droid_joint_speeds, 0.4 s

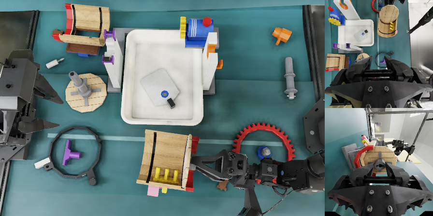R joints 32 21 55 38 -80 -100, -97 -64 126, 12 99 0, 0 0 100, 36. L joints -10 -44 42 6 58 -11, -22 220 252, -1 -58 -82, -100 1 0, 42. Camera -176 0 785, 30 2 -95, 3 -100 -1

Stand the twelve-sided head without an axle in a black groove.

[0.00, 0.12, -0.01, -0.01, -0.09, 0.07, 0.65, 0.00, 0.00, 0.00, 0.00, 0.00, 0.00, 0.39]
